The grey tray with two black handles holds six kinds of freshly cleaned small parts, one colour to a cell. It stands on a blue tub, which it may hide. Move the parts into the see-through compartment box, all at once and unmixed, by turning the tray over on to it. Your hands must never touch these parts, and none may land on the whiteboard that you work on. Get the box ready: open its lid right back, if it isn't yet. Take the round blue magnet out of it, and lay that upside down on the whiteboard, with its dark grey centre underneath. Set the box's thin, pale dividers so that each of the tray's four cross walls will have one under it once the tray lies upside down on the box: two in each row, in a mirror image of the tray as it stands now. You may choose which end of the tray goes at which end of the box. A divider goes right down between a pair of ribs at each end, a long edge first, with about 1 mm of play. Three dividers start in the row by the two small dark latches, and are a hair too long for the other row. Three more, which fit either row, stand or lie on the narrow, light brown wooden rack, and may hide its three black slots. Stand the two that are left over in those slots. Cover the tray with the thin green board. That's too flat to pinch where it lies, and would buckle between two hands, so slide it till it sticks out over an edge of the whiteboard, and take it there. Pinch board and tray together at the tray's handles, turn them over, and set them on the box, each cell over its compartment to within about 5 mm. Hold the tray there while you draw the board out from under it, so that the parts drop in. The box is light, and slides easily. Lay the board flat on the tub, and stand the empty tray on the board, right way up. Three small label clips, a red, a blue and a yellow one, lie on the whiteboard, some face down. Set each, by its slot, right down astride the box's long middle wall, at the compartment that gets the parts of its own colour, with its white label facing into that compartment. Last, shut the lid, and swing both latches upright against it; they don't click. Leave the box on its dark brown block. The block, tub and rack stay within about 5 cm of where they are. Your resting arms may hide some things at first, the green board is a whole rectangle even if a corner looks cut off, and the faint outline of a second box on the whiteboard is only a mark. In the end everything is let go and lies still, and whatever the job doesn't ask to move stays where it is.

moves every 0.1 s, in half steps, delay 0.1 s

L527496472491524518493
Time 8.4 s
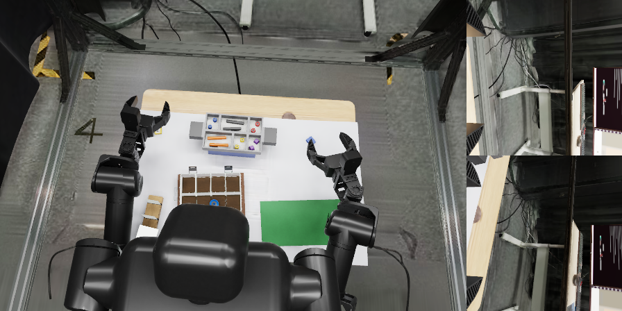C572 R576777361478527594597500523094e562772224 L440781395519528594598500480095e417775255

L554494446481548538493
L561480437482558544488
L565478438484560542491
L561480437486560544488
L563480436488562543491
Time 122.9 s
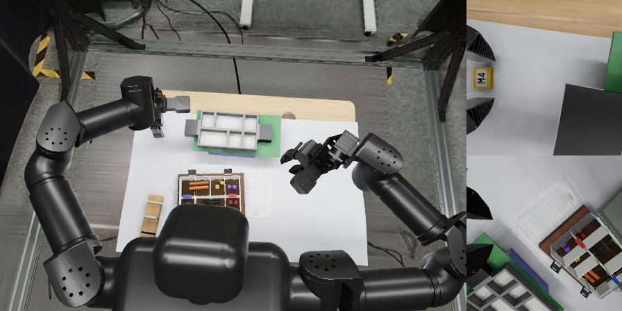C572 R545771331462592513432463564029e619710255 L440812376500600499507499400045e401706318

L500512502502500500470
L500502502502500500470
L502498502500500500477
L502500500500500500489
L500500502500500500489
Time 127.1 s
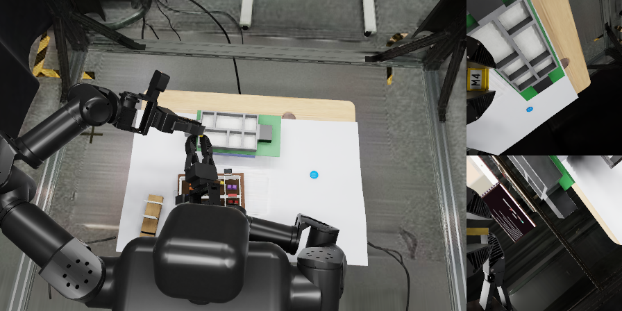C572 R477767355490508599422438497029e564769269 L481765358578562503551440438027e377709301

R502498502500502500480
R502498502500500500493
R502498502500500500493
R502498502500500500493
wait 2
L500500500500500500520
L500500500500500500520
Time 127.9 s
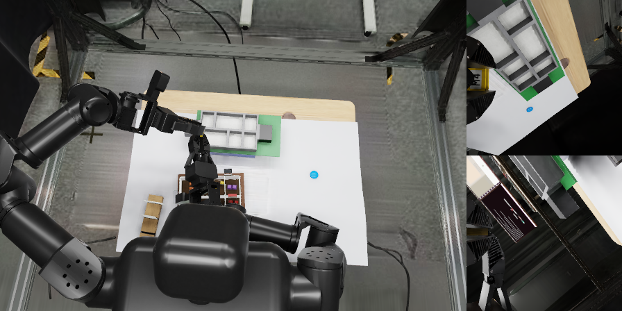C572 R477767356490507599422438497008e563769269 L481765358578562504551440438028e377709301

L500500500500500500516
L500500500500500500507
hold
hold
hold
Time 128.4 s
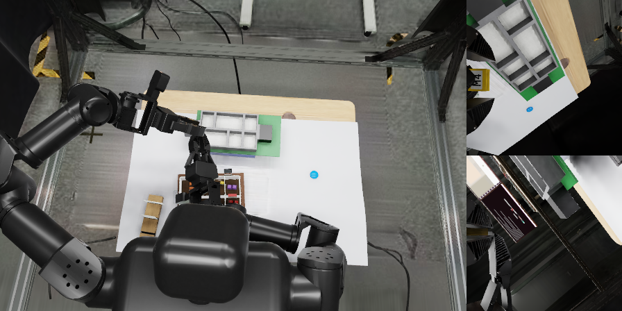C572 R478767356490507599422438497008e564768269 L481765358578562504551440438045e377709301

hold
L478484500500502502500
L457468499502504502500
R504512481482490524493 L458482502515528501492
R510526459462478546493 L471508498523552503492
R514528448453476552493 L480522494527560505486
R514524448452480553493 L482524491529564504489
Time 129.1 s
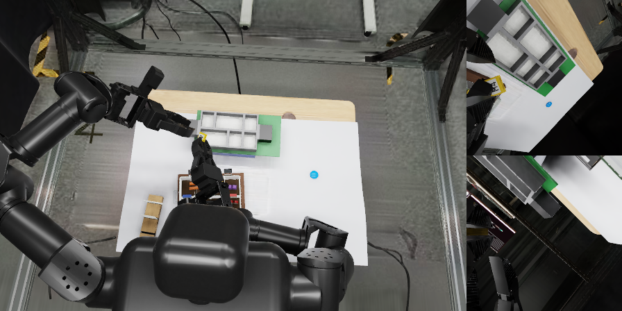C572 R479771351477522595437423503008e571767265 L473763357576564491533450420039e377707302

R514520448449484551493e561484457 L481528488527566505485
R516522448446488548493e559480457 L483528487527566505489
R516520450444492544493 L480526490529564504485e519518514
R517522452441494541493 L479524488529564504490e519520514
R517520454438496537493 L483522487527564503487
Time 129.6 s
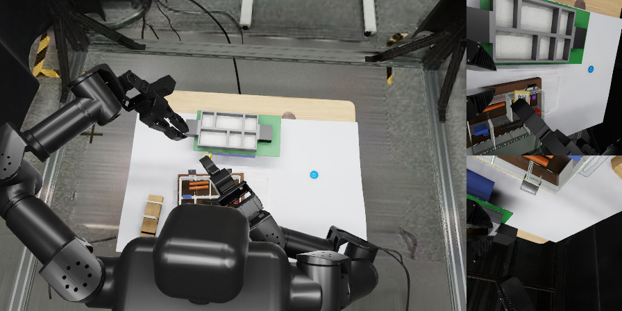C572 R482779337450550570472413542008e586762257 L467770354560573467478476405019e382708306

R519520455435498534493 L481522486527566503491
R520518457434502528493e514494471 L479522486527566503487
R522520459433504524493e498506470 L477522488527566505491
R518522456433506520493 L475524489528566507500
R520526459429508514493 L475524489526564507500
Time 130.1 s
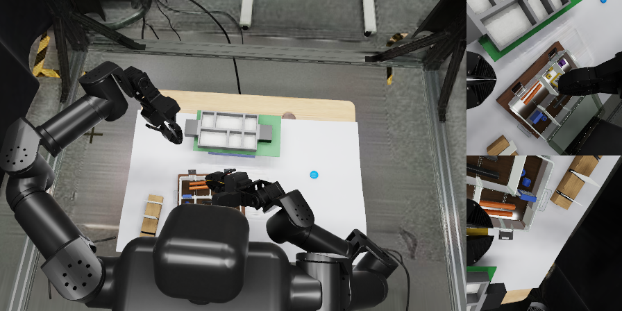C572 R486786323433567531491451587008e592759251 L462775350533585460426497433000e387710310

R515524464436508509493 L471524489526564507500
R515522472446508505493 L469524490526566507500
R508514480462504504493 L474522491522560508500
R506510491476504501493 L478520492518552507500
R503506495488502500493 L483512495511536506500
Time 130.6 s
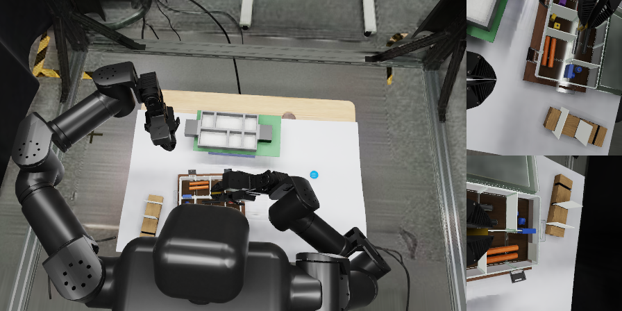C572 R489791314429571501498497600008e587762253 L455781348506595469401501484000e392711313

L487508498507522505500e507482507
L494504501504510501500e503482505
L496500503
hold
hold
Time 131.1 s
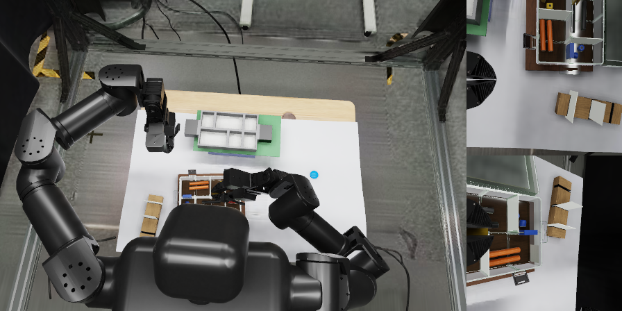C572 R489791314429571499498500600008e587762253 L453782347500596474400500499000e394709314

hold
R502506502
R505510503500496500493
R505508503
R505510503
R502512502
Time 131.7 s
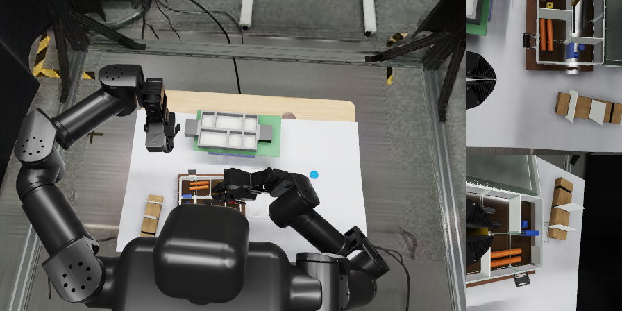C572 R490793314429570497496500600008e587762253 L453782347500596474400500499000e394709314

R502516502
R502516502
R502512500
R502506500
hold
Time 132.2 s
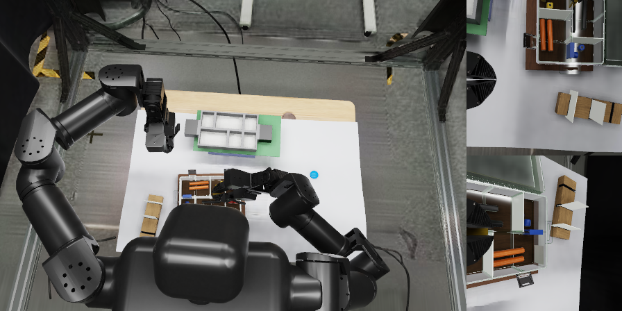C572 R490795314429570497496500600008e587762252 L453782347500596474400500499000e394709314

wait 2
R502508500
R500514500
R500518500
R500518500
R500512500500500498514
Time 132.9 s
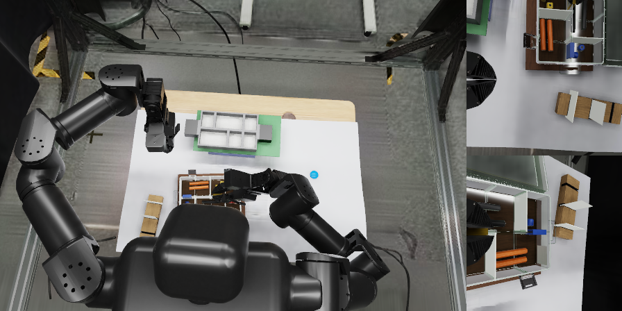C572 R490798314429570497496500600008e587763252 L453782347500596474400500499000e394709314

R500506500500500498513
R500504500500502500510
hold
hold
hold
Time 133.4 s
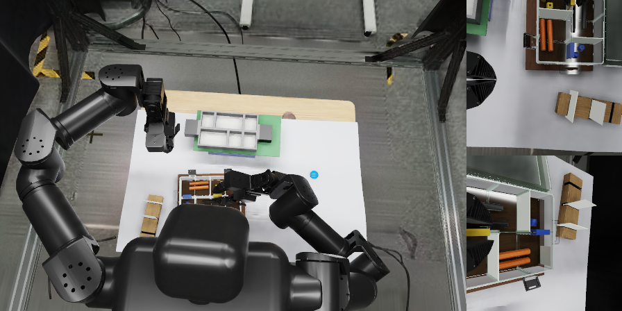C572 R490799314429571498497500600019e587762251 L453782347500596474400500499000e394709314

hold
R506464499
R512432500502498500500
R520438506519478504500
R524458507535458509500
R542478496542454506500
